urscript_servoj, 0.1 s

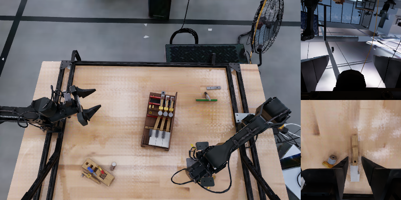R joints 38 102 60 -49 -1 34, -177 -228 28, 1 -1 -100, 100 5 1, 31. L joints -2 1 1 5 -26 -6, 62 234 212, 40 -91 9, 91 38 -16, 80. Camera -321 20 1040, 42 -1 -91, 1 -100 2
servoj([0.6633, 1.7780, 1.0473, -0.8497, -0.0138, 0.6021]) # right
rq_move(156) # right
servoj([-0.0343, 0.0140, 0.0144, 0.0934, -0.4535, -0.1102]) # left
rq_move(0) # left

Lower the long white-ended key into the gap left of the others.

servoj([0.6603, 1.7991, 1.0223, -0.8020, -0.0193, 0.5970]) # right
rq_move(160) # right
